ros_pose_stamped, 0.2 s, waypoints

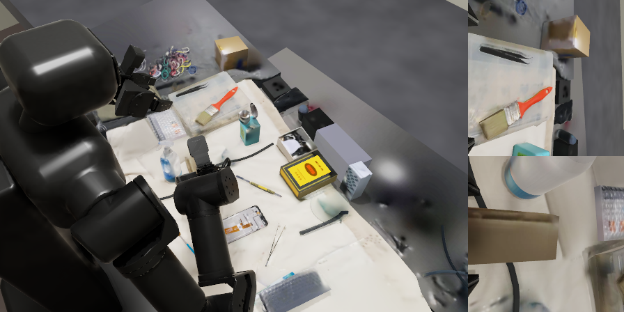R 291 -36 11, 20 52 -83, 94 -34 1, 75. L 365 225 136, 82 -13 -55, -16 -99 0, 105. Camera -42 -571 1028, 38 44 -82, 76 -65 0
right_pose: {position: {x: 0.2914, y: -0.0363, z: 0.0106}, orientation: {x: -0.783, y: -0.549, z: -0.243, w: 0.164}}
right_gripper: {position: 0.0752}
left_pose: {position: {x: 0.3648, y: 0.2254, z: 0.1356}, orientation: {x: 0.879, y: -0.072, z: 0.470, w: 0.037}}
left_gripper: {position: 0.1046}

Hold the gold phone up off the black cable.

right_pose: {position: {x: 0.2914, y: -0.0364, z: 0.0104}, orientation: {x: -0.783, y: -0.549, z: -0.243, w: 0.163}}
right_gripper: {position: 0.0723}
left_gripper: {position: 0.1009}
